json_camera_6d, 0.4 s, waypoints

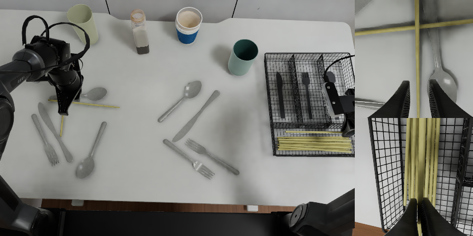R 447 36 810, -3 57 82, 0 -82 57, 3. L -278 -64 837, -8 32 94, 8 -94 33, 18. Camera 845, 2 -33 -94
{"right": {"position": [0.447, 0.036, 0.810], "rotation": [-1.000, -0.019, -0.018, 0.005, -0.823, 0.568], "gripper": 0.003}, "left": {"position": [-0.278, -0.064, 0.837], "rotation": [-0.994, -0.099, -0.045, 0.078, -0.941, 0.328], "gripper": 0.018}}

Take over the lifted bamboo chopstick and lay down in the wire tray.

{"right": {"position": [0.446, 0.051, 0.830], "rotation": [-0.999, -0.025, -0.022, 0.008, -0.825, 0.565], "gripper": 0.000}, "left": {"position": [-0.278, -0.047, 0.877], "rotation": [-0.994, -0.097, -0.047, 0.076, -0.941, 0.329], "gripper": 0.017}}
